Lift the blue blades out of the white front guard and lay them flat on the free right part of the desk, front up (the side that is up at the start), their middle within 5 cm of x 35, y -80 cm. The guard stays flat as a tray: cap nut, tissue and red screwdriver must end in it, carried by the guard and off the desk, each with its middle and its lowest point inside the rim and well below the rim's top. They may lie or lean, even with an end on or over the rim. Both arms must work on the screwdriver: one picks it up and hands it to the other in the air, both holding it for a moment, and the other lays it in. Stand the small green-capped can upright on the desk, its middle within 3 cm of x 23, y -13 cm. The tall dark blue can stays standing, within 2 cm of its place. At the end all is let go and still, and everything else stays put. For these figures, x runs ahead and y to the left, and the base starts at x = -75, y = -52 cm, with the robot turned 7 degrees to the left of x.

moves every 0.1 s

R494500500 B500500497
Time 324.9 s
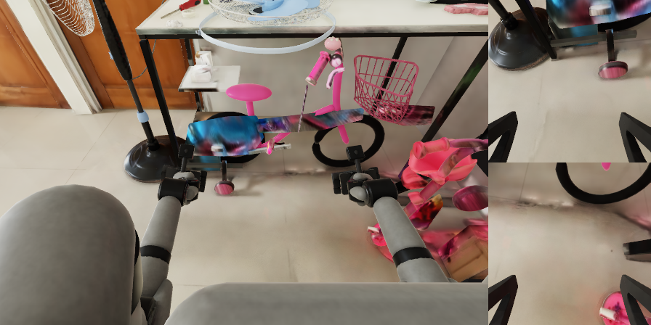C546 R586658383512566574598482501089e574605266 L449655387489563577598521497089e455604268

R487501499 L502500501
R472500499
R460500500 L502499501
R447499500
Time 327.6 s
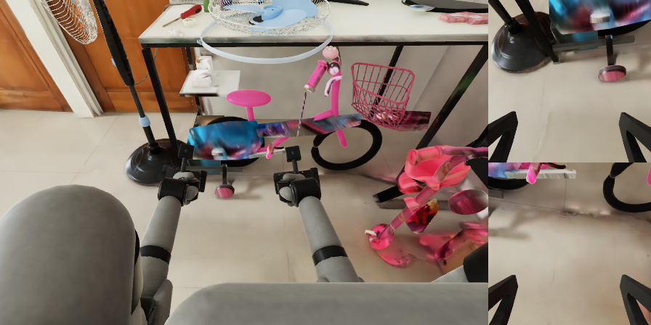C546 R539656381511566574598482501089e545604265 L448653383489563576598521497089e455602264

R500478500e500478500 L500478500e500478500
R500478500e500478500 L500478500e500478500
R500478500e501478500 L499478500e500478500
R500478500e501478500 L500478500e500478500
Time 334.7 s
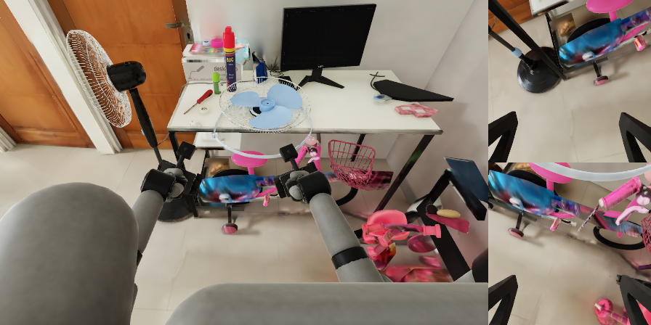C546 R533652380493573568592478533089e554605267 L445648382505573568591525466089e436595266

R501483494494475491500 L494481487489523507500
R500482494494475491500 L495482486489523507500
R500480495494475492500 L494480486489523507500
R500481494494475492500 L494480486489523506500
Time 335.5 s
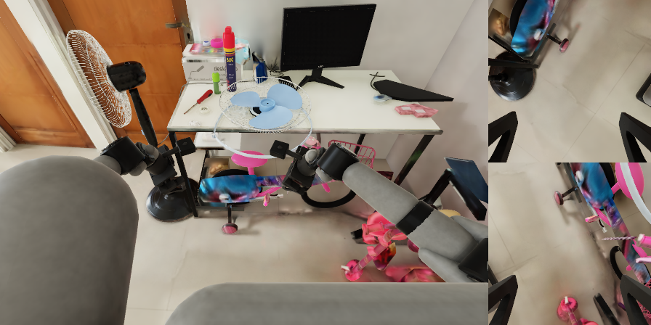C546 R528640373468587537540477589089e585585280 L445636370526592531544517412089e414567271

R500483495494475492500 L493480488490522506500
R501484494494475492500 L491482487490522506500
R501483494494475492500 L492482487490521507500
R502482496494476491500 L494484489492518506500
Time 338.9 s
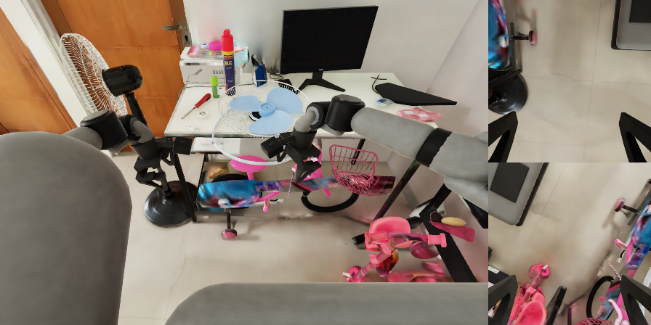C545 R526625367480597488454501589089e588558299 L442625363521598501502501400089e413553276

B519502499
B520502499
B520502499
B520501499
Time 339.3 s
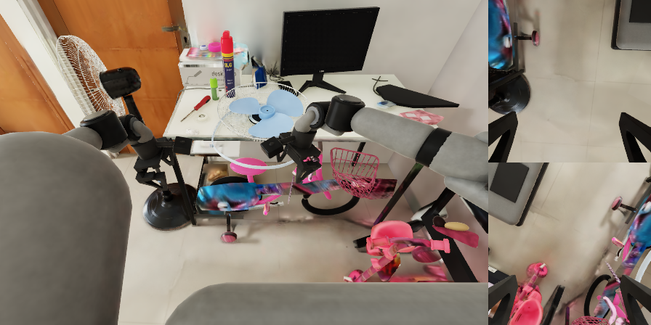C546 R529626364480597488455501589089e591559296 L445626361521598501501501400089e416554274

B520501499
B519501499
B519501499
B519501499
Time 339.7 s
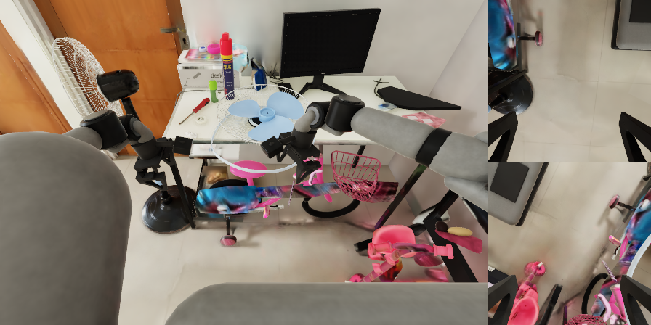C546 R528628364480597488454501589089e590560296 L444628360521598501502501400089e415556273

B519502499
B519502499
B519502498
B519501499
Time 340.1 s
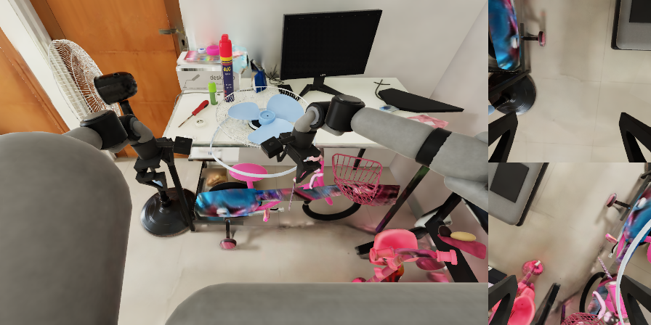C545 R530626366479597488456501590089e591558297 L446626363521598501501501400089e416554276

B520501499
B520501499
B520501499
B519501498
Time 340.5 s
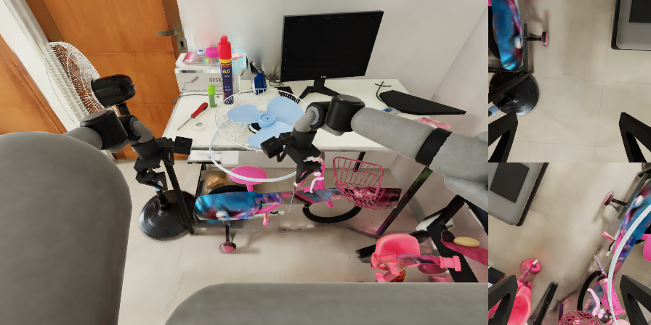C546 R529630362480597488454501589089e591562294 L445630358521598501502501400089e416557271

B519501499
B519502499
B519502499
B519502499
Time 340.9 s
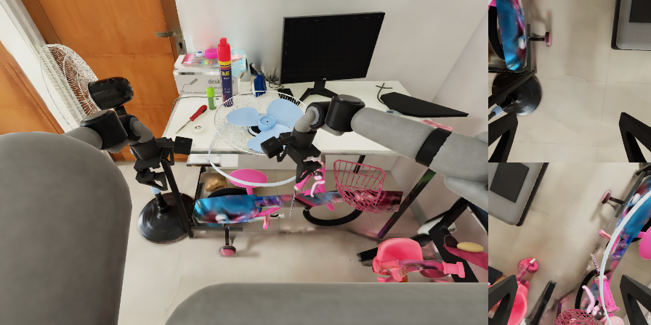C547 R527630363479597488455501589089e589562295 L443630360521598501501501400089e414557273

B519501499
B520501499
B520501499
B520501499
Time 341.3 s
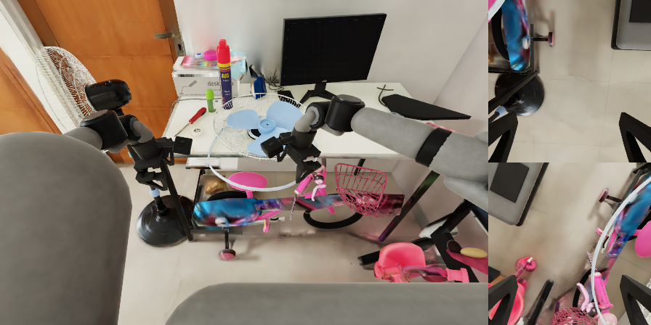C546 R525629364480597488455501589089e587561296 L441629360521598501502501400089e412556273

B520501498
B519501499
B519501499
B519501499
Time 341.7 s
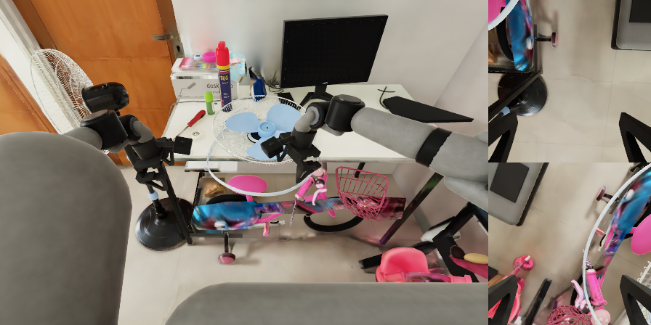C546 R525627366480597488455501589089e587559298 L441627363521598501501501400089e412554276

B519502499
B519502499
B519502499
B519501498
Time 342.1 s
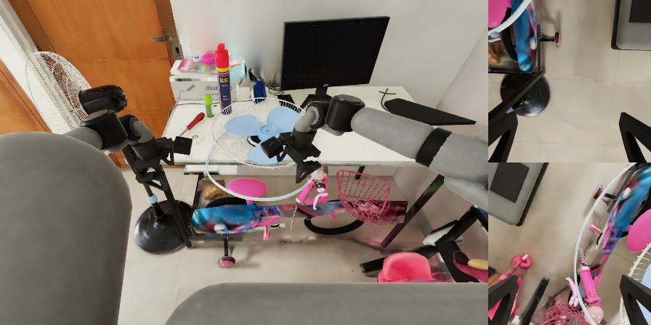C546 R529627364479597488455501589089e590559296 L445627361521598501501501400089e415554275

B519501499
B519501499
B520501499
B520501499
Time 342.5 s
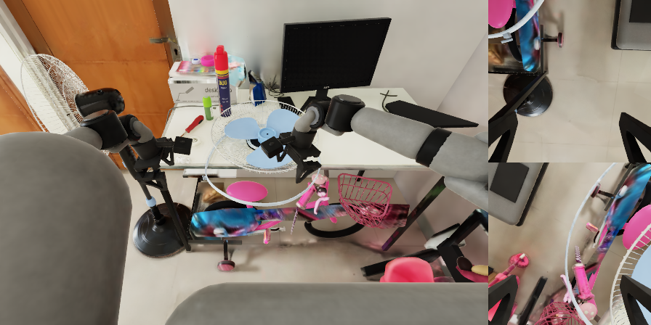C546 R527629364480597488454501589089e589561297 L443629360521598501502501400089e415556273

B520501499
B519501499
B519501499
B519501499
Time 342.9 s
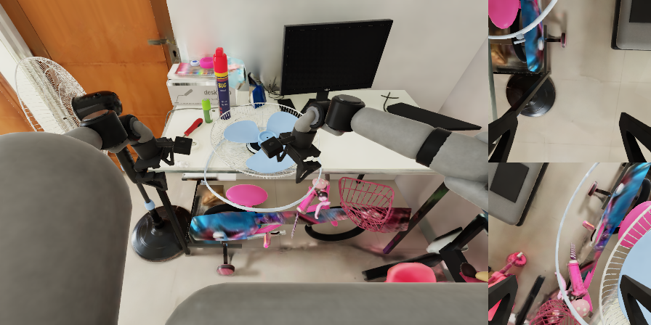C546 R528630364480597488455501589089e590562296 L444630360521598501501501400089e415557273

B519501499
B519501498
B519502499
B519502499
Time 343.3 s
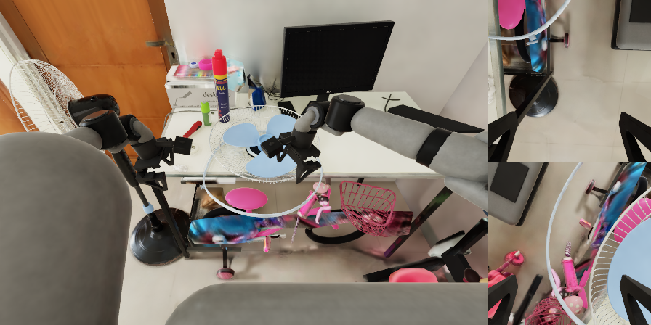C546 R525628363480597488455501589089e587560295 L441628360521598501501501400089e412556273

B520502499
B520501499
B520501498
B519501499
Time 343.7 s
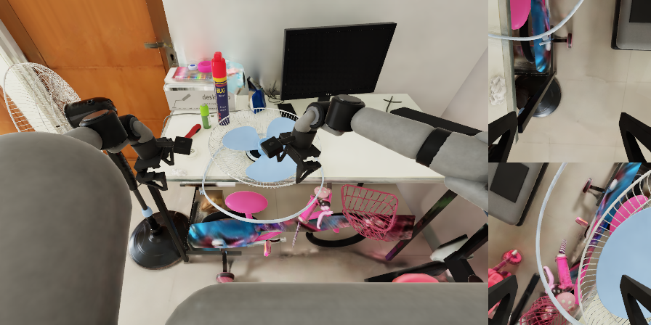C546 R529627364479597488455501590089e590559295 L445627361521598501501501400089e415555274

B519501499
B519501499
B519501499
B519501499
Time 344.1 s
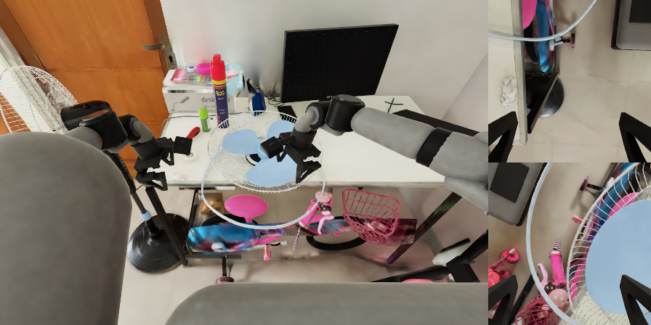C546 R525625366479597488455501589089e587557297 L442625362521598501501501400089e412552275

B519501499
B519501498
B520501498
B520501499
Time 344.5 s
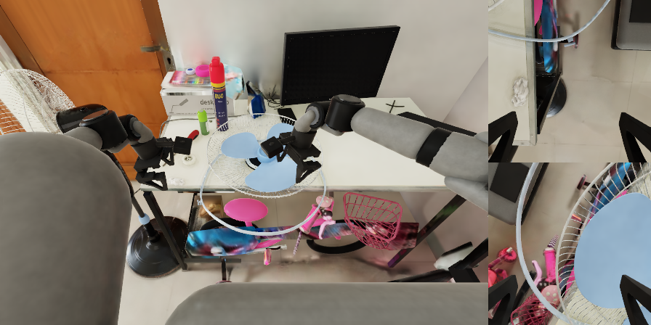C547 R523629364480597488454501589089e586561296 L440629360521598501502501400089e411557273

B520501499
B520501499
B519501499
B519501499
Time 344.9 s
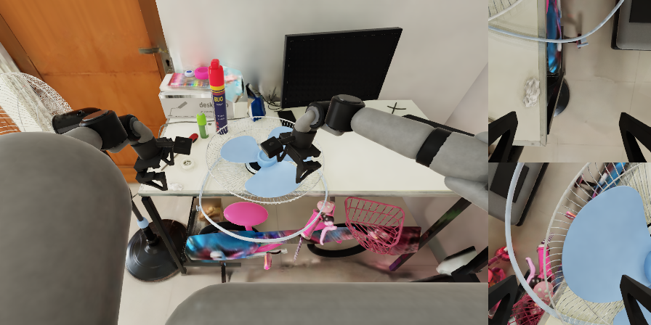C546 R529628364480597488455501589089e591560296 L445628361521598501501501400089e416556274

B519501499
B519501499
B519501499
B519501499
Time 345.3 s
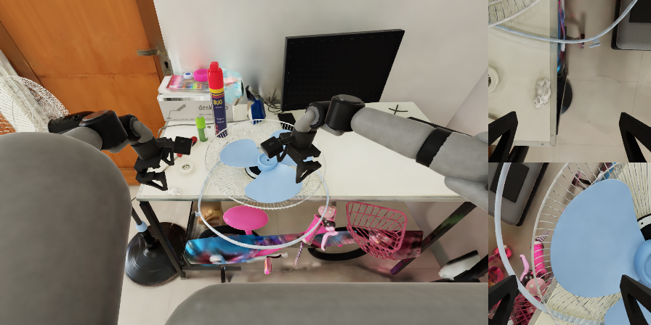C547 R527629362480597488454501589089e590562295 L444629358521598501502501400089e415557271

B519501499
B519501499
B520501499
B520501499
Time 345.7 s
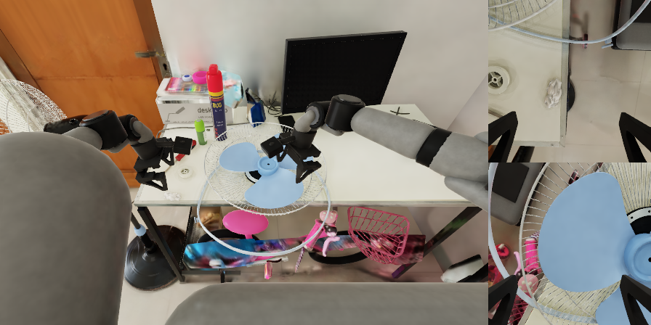C546 R526630359480597488453501589089e589562292 L442630354521598501503501400089e414558267

B520501499
B519501499
B519501498
B519501498
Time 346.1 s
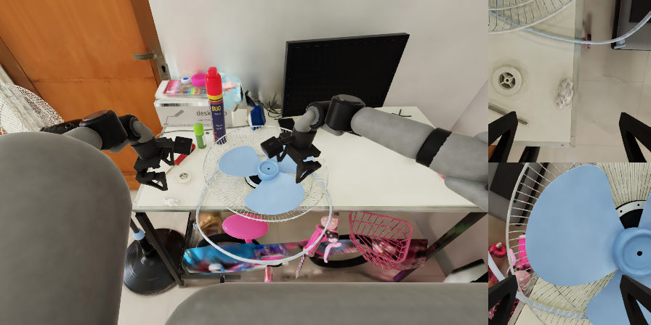C547 R525631362479597488455501589089e587563293 L441631359521598501501501400089e412558272

B519501499
B519501499
B519501499
B519501499
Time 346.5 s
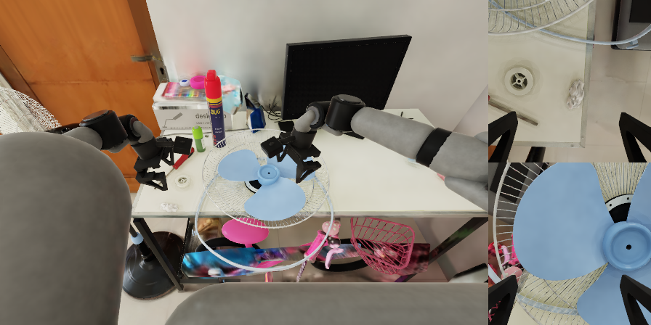C546 R526628365479597488455501589089e587560297 L442628362521598501501501400089e412555276

B519501499
B520501499
B520501499
B520500499
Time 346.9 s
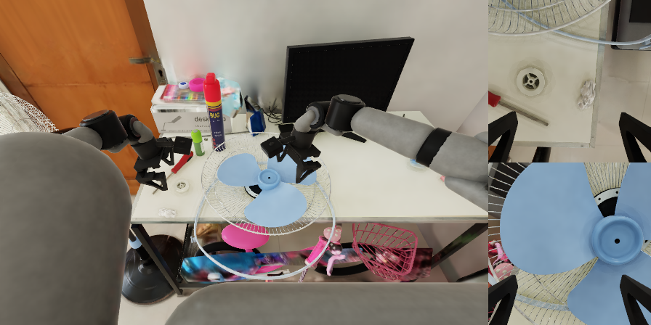C546 R526630364480597488454501589089e588562296 L442630359521598501502501400089e414558272

B519500499
B519500499
B519500498
B519500498
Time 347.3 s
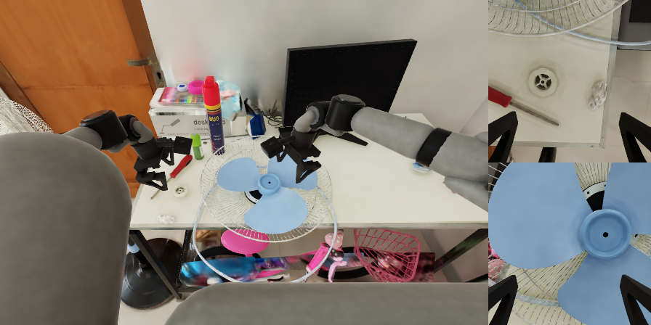C546 R529628364480597488455501589089e591560296 L445628361521598501501501400089e416555274

B519500499
B519500499
B519500499
B520500499
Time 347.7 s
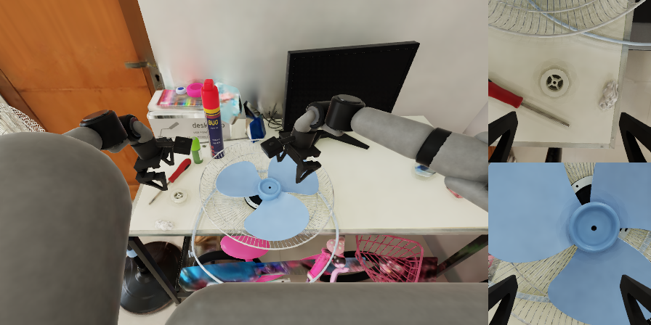C546 R528629365480597488454501589089e590561298 L444629361521598501502501400089e416556274

B520500499
B520500499
B519500499
B519500499
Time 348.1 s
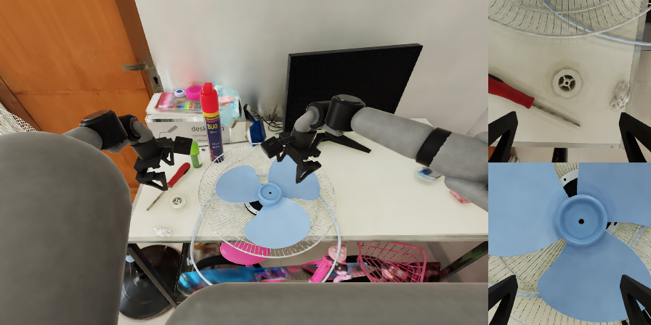C545 R528630368480597488455501589089e590562300 L445630365521598501501501400089e416557278

B519500499
B519500499
B515500499
B510499499
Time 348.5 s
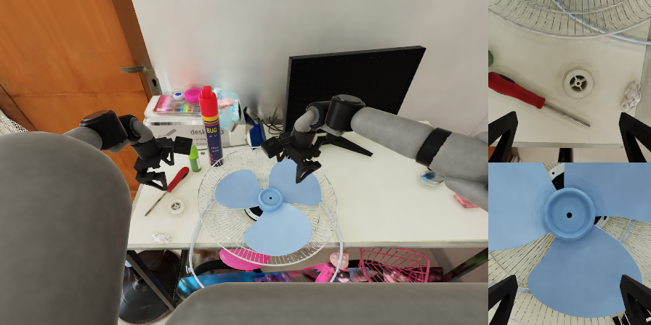C546 R524629363479597488455501590089e585562294 L440629360521598501501501400089e410557273

B505499499
hold
hold
hold
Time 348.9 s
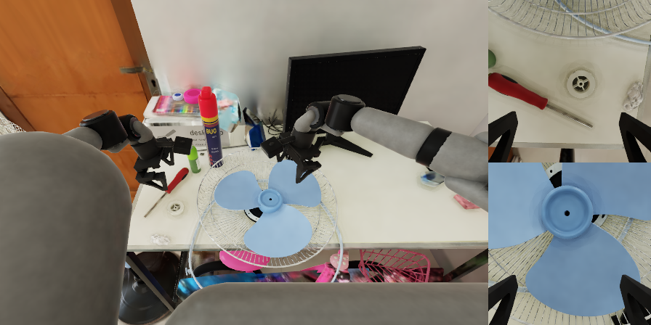C546 R529623366480597488454501589089e591555298 L445623363521598501502501400089e416550276

R497503498 L499505498500500500483
R493508496501499500500 L498511496500500500483
R484519491501497501500 L496526493500500500492
R478528487500497501500 L495540490
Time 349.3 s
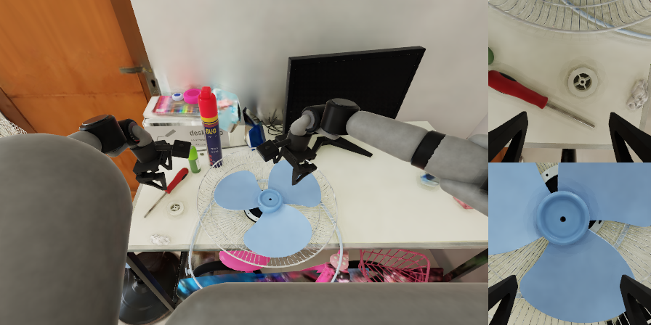C546 R525626366479597490453499588089e589557299 L443627362520598502502502400071e416552275

R476536483499497500500 L496550485
R477537483499497500500e485515501 L501550486
R483532488 L504543492
R489528493 L507537496
